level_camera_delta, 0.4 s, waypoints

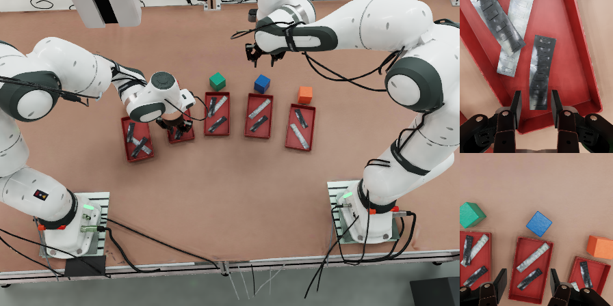R 118 989 782, 0 100 0, 100 1 4, 57. L -214 1191 610, -2 100 1, 99 3 -17, 37. Camera 1214, 0 92 40, 100 0 0

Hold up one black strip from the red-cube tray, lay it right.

R500500500500500500501 L500509499500500500501
